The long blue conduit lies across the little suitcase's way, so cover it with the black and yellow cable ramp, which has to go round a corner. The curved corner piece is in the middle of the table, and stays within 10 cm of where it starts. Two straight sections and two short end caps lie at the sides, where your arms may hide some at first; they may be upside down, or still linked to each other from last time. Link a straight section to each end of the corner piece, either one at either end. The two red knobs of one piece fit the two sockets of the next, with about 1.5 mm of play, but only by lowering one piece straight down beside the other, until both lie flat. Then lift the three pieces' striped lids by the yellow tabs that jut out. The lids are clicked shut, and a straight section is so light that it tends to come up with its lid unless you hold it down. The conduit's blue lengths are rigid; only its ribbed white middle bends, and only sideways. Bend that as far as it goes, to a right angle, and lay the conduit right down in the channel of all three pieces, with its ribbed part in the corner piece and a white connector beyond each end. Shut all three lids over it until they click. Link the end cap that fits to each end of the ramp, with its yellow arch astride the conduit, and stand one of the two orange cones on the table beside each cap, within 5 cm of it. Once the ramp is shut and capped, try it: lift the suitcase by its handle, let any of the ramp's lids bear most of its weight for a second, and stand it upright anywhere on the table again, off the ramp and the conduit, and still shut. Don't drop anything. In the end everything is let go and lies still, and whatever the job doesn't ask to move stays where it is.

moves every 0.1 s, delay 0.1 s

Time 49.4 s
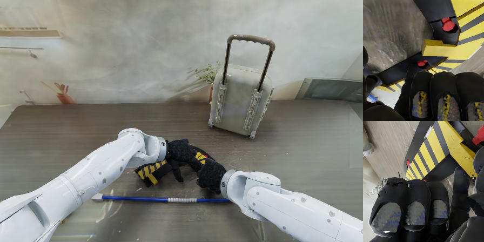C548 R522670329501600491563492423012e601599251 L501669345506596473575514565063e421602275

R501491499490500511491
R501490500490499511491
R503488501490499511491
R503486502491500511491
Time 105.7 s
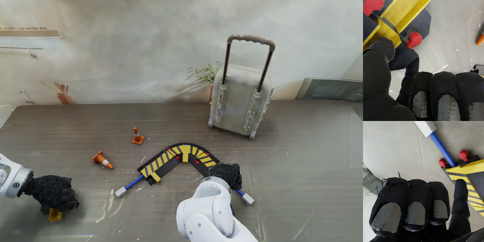C548 R526658322486599509443500418055e559622225 L406664316479598504595520523027e376575246

L500485501
L501494502
hold
hold
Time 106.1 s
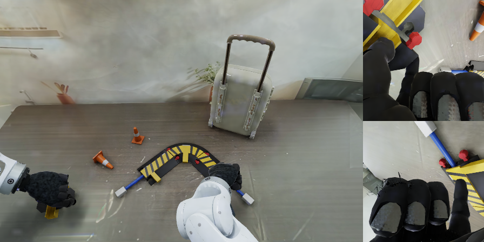C548 R526658322486599509443500418055e559621224 L406660317478598504595520522027e375573245

hold
R499498500502499502500 L505498501499499497490
R499496499503498504500 L510496501498498495490
R499492497505495508500 L519491502496497491490
R498488497507493511500 L527487502494497487490
R499486497508493512500 L531485503493496485490
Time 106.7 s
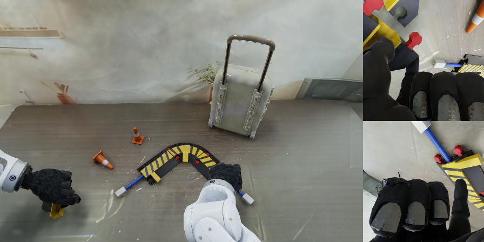C548 R524654321471595516451499413055e566620220 L415655317494600496596507526027e376575247

R499485496509493513500 L531486504493495485490
R501490497506496508500 L519491503496497491490
R501491497505496508496 L519491502495498490490
R498488497507493512500 L527487502493496486490
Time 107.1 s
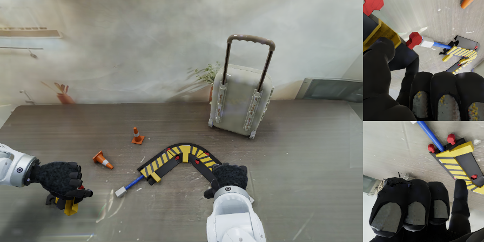C548 R522650320457588521458501409055e574617214 L423651317509599488595495530027e378577249

R502492498505496507500 L520491503496497491490e502501506
R501491498506496507500 L519493501496497491490e502500506
R497488497508493511500 L526489501493497487490
R502493497505496507500 L519493500495498491490
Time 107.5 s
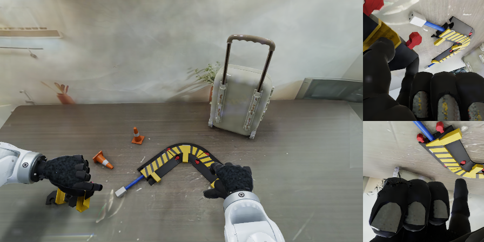C548 R521646319443578525465504406053e580613209 L434647318528594481591481536027e379580251

R501492498505496507500 L519492501496497491490
R497488497507493511500 L527488501493496487490
R502493498505496507500 L521493500495498491490
R502493498505496507500 L520493501496498491490e503501506
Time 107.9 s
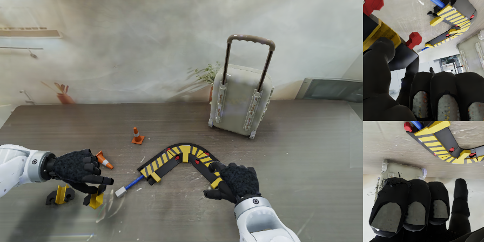C548 R521642319432569527471508405053e584610204 L443643319541588476586471541027e381583252

R498489496507493511500 L527488501493496486490e504503507
R501495497505495507500 L519494499495498491490
R501495498505496507495 L520494500495498492490
R498490497507493511495 L528489501493496487490
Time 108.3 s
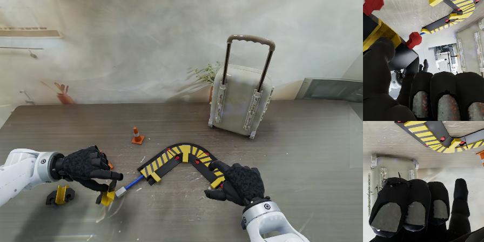C548 R519638318421555526478514403050e587607201 L451638320556578472579461548027e383585253

R501495498504496507500 L521493499496498490490
R502496498504496507500 L520493499495498491490
R497490497507493511500 L527488502493496487490e506506505
R501495498505496507500 L522493499495498491490e504502506
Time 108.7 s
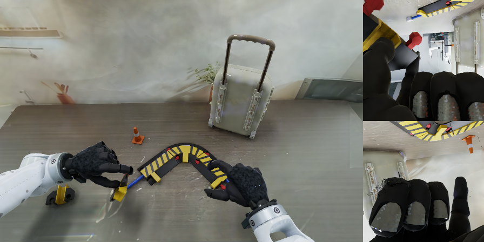C548 R518633316411540523484520403048e588606201 L463633320571563469567452556027e386589254

R500495498505496507500 L521494498496498492490
R498490497507493511500 L528487501494496487490
R500495499504495507500 L522493498495498490490
R500495500505495507500 L521493499495498490490
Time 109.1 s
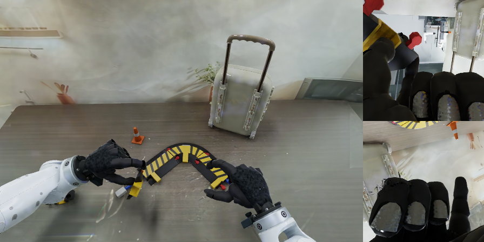C548 R517630315406528519488525404048e589606201 L471630320579552467559448561027e388592255

R497489498508493511500 L527488502493496486490e511510505
R499495499505496507500 L521493499496498491490e507505506
R498495499504495508500 L521493499496498491490
R496489497507493512500 L528487503494496486490
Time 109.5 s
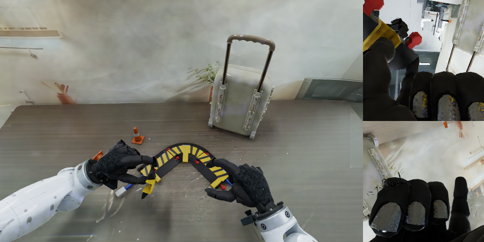C548 R516626314402513512493533406048e589607204 L480625322588535469547444569027e392595256

R498494499505496507500 L523493498495499491490
R497495499504495508500 L520493499495498491490
R496490498506493511500 L523489501494496488490
R498494500505495508500 L522492498495498490490
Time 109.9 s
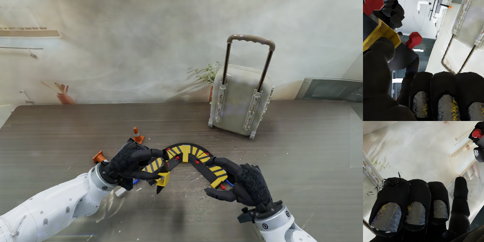C548 R515622313400498504495541409048e587609208 L490621322594517470534443575027e397600257

R498495499504496507500 L517494499496498493490
R497493499504496507500 L516494501496498493490
R497494499504496506500 L515494499497498493490
R497496499504497505500 L511496500498498495490
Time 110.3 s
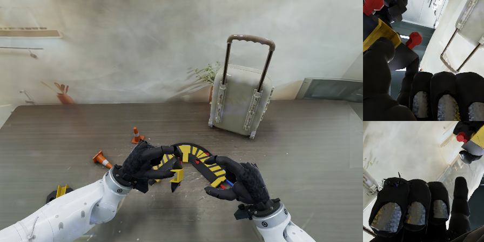C548 R515619313401488498496546411048e586611211 L497618322596506472527444579027e402604256

R498498500502498503500 L506498500498499497490
R498497500502497504500 L504498500499499498490
R498494499504496506500 L504499500499499498490
R497494499504496507500 L505499500
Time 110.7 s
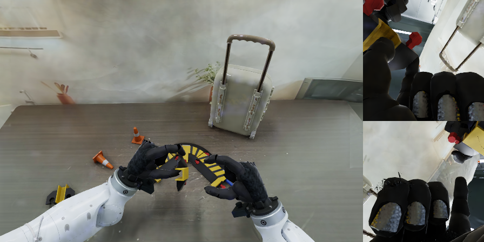C548 R514617312402481493496550413048e584613214 L499617322596503473524445580027e404606256

R497495499503496506500 L503499500499500498490e502500504
R497496499503497505500
R498496499503497504500e503501513
R498499500502498502500e506499510
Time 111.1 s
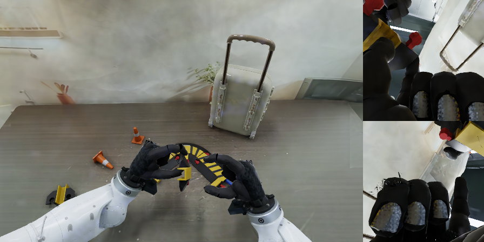C548 R513615312404473488496554416048e583615218 L500617322596501473523445580027e404606257

hold
hold
hold
hold
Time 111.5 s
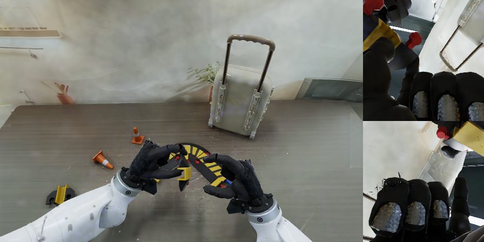C548 R513615312405473487497554416048e583615220 L500617322596501473523445580027e404606257

R494500500
R488500500
R482500500499499500500
R481499500
R484498500e497502506
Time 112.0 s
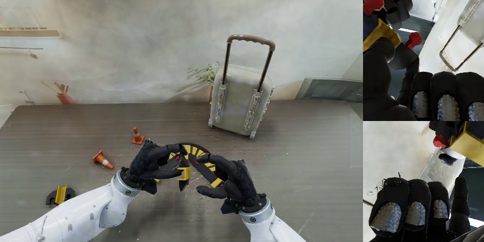C548 R507615312404474487497553415048e582615220 L500617322596501473523445580027e404606257

R488498500500499500500e500501506
R491498499
R492498499
R491497499
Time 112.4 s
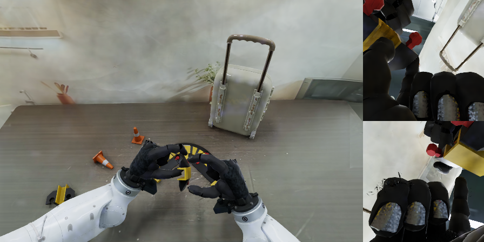C548 R503615312404474486498553415048e581616221 L500617322596501473523445580027e404606257

R492497499
R495498499
R495498499
R493498499
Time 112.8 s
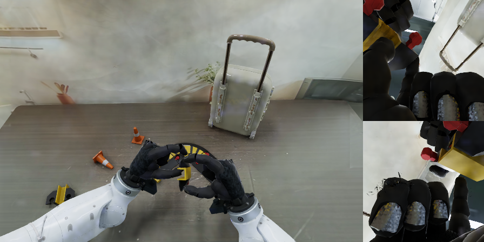C548 R501614312404474486498553415048e579617221 L500617322596501473523445580027e404606257

R495498499500499500460
R498499500500499500460
R499499501500500500479
R500500500500500500479
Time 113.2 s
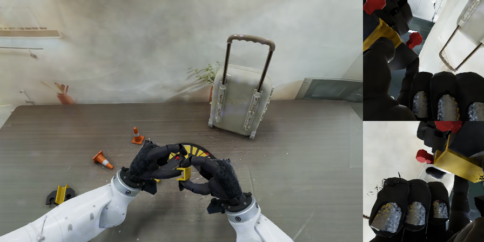C548 R500614311404474485499553415023e579617222 L499617322596501474523445581027e404606257

R500500500500500500479
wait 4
L501500500500500500524
L501500500500500500524
L500500500500500500518
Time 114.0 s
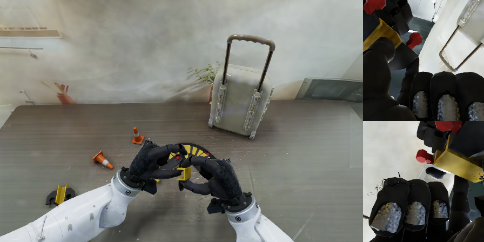C548 R500614311405474485499553415024e579617222 L499617322596501474522445581043e404606257

hold
hold
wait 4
L492500501
L485500504
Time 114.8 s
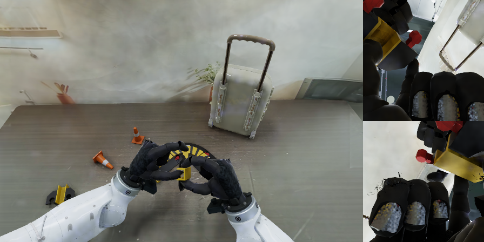C548 R500614312404474485499553415023e579617222 L499617322596500473523445580045e403605257

R497502501500500498490 L474502509501499502500
R494505502500499496490 L467503513501499504500
R495504502500499496490 L473503511501499503500
R491509505500499492490 L476507512502498507506
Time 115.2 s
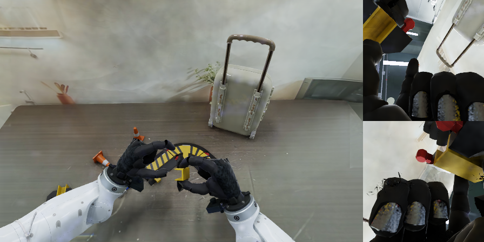C548 R498615312404478485501553415023e579617223 L488618325596504473525445580046e399602257

R485514507500498487490 L473513514504499512506
R489509505500498490490 L477509513503499510500
R488510505500497490490 L479510513503498511500
R483516507500497485490 L475515514504499515500
